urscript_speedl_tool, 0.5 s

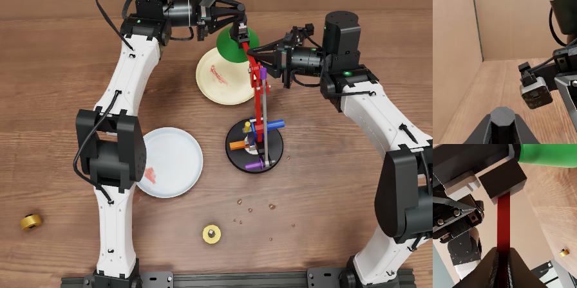R 66 677 429, -94 22 27, 9 90 -43, 9. L 36 636 508, 99 8 9, 9 8 -99, 16. Camera 917, -1 95 32, 100 1 0

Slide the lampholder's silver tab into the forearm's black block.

speedl(in_tool([0.000, 0.000, 0.000, 0.00, 0.00, 0.00]), a=5) # right
rq_move(255) # right
speedl(in_tool([0.001, 0.014, 0.001, 0.00, 0.00, -0.01]), a=5) # left
rq_move(255) # left
